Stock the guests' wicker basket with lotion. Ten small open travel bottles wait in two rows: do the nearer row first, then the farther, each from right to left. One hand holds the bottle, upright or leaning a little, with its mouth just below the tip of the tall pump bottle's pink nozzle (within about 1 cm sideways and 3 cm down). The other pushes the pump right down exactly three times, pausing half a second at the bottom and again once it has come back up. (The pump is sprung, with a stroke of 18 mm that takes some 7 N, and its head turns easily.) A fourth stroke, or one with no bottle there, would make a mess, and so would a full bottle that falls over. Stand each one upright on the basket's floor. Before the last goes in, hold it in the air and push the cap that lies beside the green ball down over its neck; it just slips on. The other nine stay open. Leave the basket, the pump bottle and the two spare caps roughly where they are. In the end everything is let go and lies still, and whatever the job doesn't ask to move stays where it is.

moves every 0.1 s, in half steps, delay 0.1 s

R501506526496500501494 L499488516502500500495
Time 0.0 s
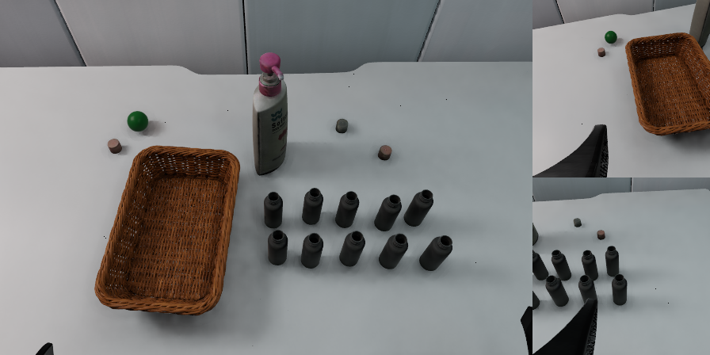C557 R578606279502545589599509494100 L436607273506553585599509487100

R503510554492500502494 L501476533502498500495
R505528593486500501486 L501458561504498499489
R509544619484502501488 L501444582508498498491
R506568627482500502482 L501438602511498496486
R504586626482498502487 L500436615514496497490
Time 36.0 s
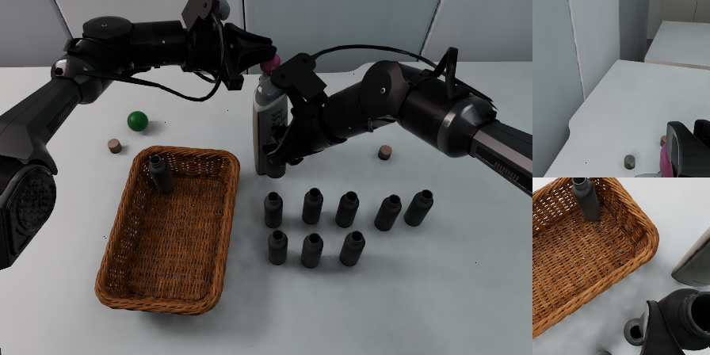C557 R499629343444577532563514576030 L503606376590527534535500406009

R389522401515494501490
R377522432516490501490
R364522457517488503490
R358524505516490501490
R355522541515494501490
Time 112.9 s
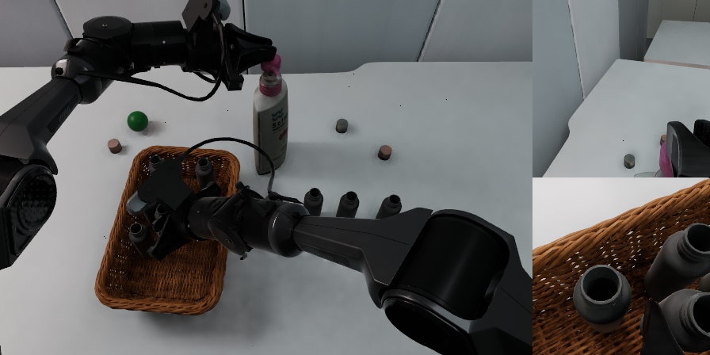C557 R459658333441570540556501583030 L503607376590528533535500406009

R502504502
R502504502
hold
hold
hold
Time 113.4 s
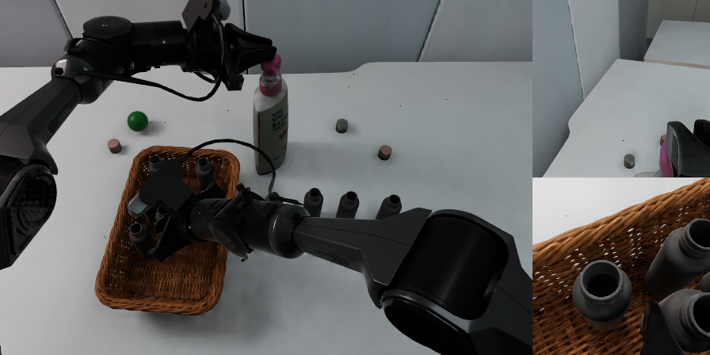C557 R459658333441570540556500583030 L503607376590528533535500406009

hold
hold
R500500500500500500514
R500500500500500500511
R500500500500500500506
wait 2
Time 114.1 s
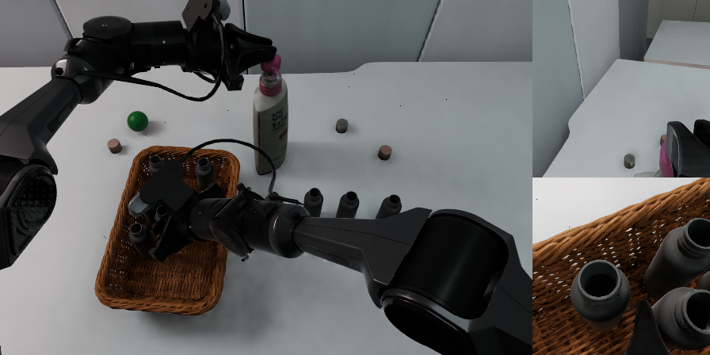C557 R459658333441570540556500583041 L503607376590528533535500406009

hold
R505474497
R511446492
R539424473
R563410460
R607430463500508498500
R637454473500514498500
R658482493500522498500
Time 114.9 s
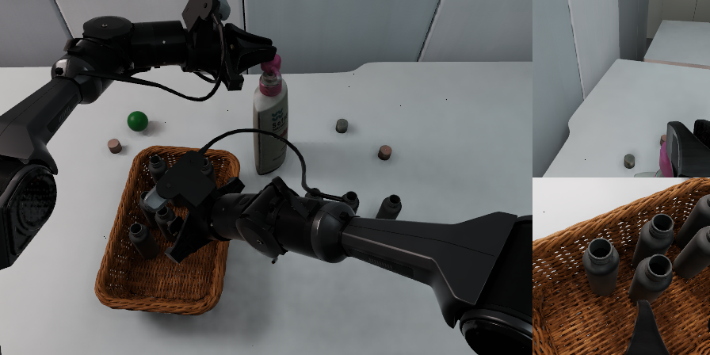C557 R475645327443571541559500581041 L503607376590528533535500406009

R662494511500526500500
R661498519500530502500
R659498519503532504500
R661498519503536504500
R661498519502538502500
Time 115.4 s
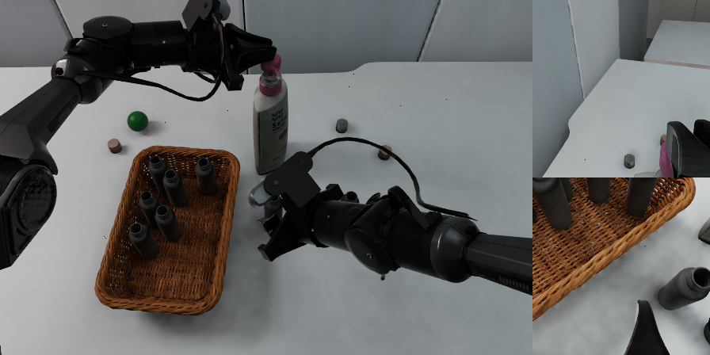C557 R510646329454572552575500566041 L503607376590528533535500406009

R661500519502540502500
R659500519502542502500
R653500517502544502500
R645500516502542502500
R613498513502534502500
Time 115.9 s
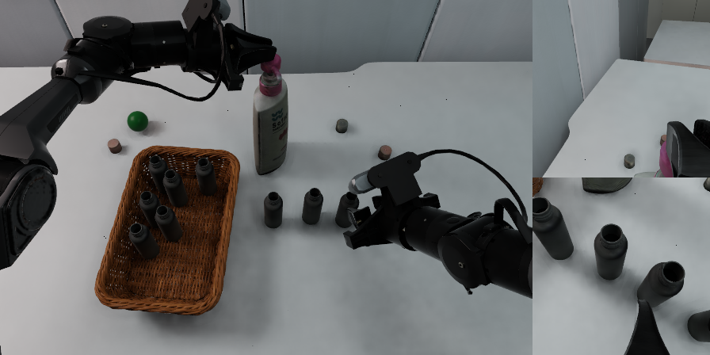C557 R545647333473572564592500539041 L503607376590528533535500406009

R584498509502526502500
R544496505502514502500
R519494502502506500500
R504492501
R500492500
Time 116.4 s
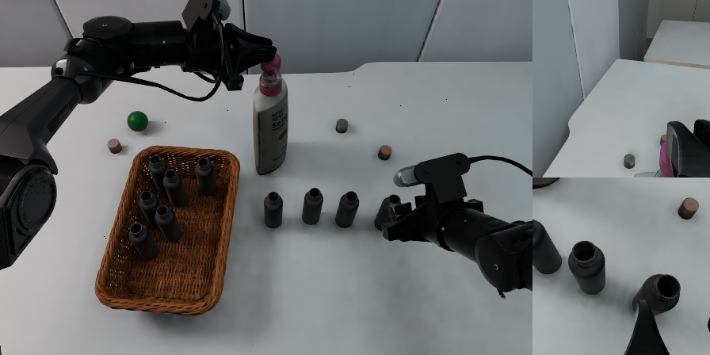C557 R555647334480571567596500528041 L503607376590528533535500406009

R500494500
R498494500
R498496500
hold
hold
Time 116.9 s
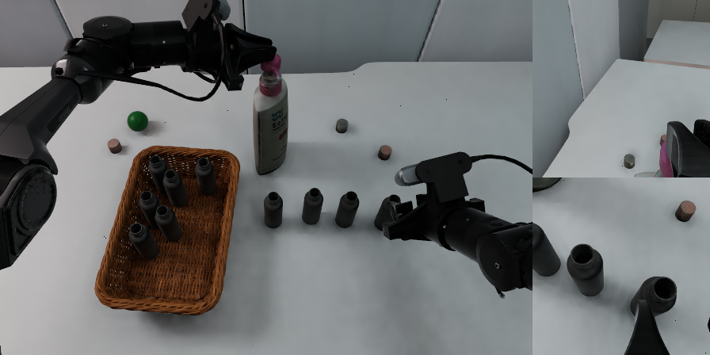C557 R555647334481571568596500528041 L503607376590528533535500406009

hold
hold
hold
hold
R494518518
R487540533
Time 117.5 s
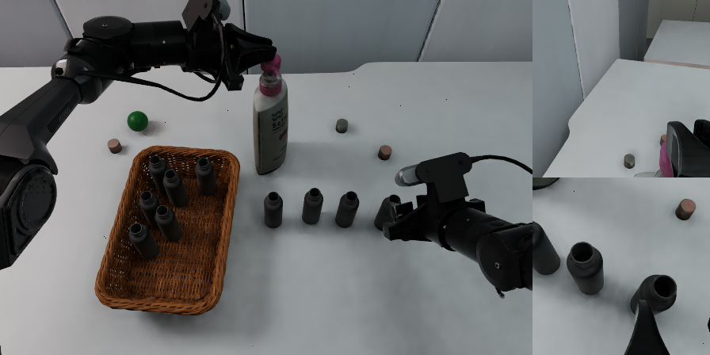C557 R555647334481571567596500528041 L503607376590528533535500406009

R484556538
R485560536
R491554524
R493548516
R494530509
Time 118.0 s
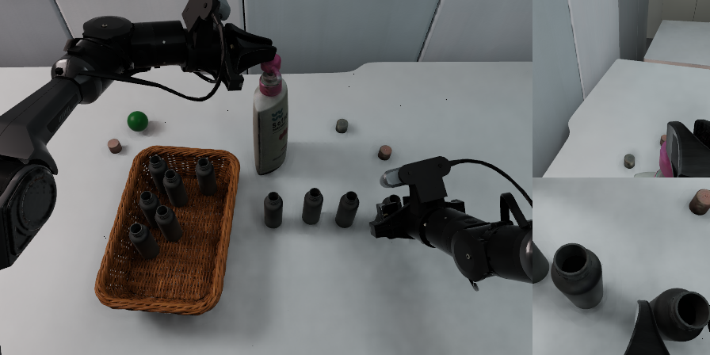C557 R553659340481572567596500527041 L503607376590528533535500406009

R497518505
R498510500
R498508498
R498508498
R498508498
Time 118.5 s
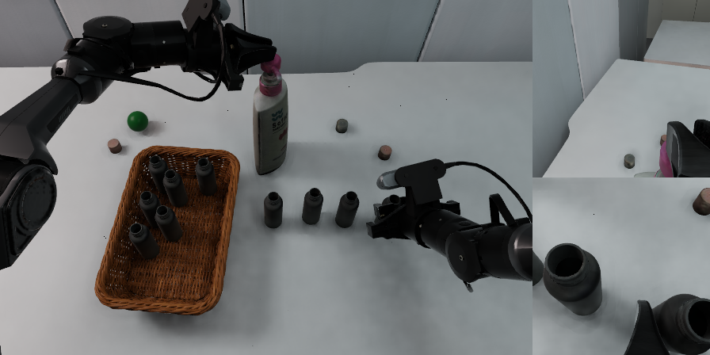C557 R553660341481571568596500527041 L503607376590528533535500406009

R499506496
R499504496
R499504496
R499504496
R500502498
